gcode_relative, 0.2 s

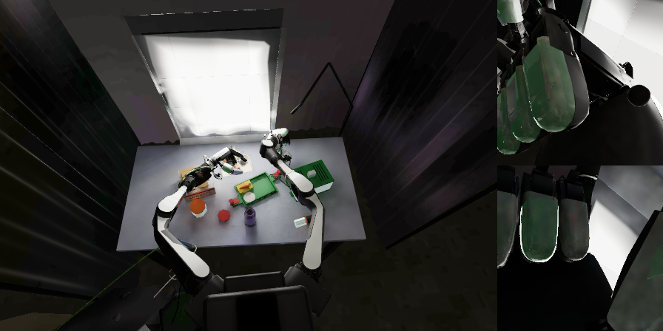R 639 -192 114, 17 31 -93, -89 46 0, 52, tips 47 110 71, 48 33 75, 23 73 8, 36 71 -7, 49 71 -22. L 525 7 176, -35 -93 13, 93 -36 -6, 52, tips 26 -112 78, 27 -33 81, 18 -73 13, 35 -70 1, 50 -70 -13. Camera -133 8 1280, 51 -2 -86, -9 -100 -2

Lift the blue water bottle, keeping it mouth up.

T1 G91 G1 X0.6 Y-1.3 Z0.5 A0.0 B0.0 C0.0 S58.9
T2 G91 G1 X-3.2 Y-0.2 Z-5.5 A-1.0 B-0.4 C-0.6 S58.0
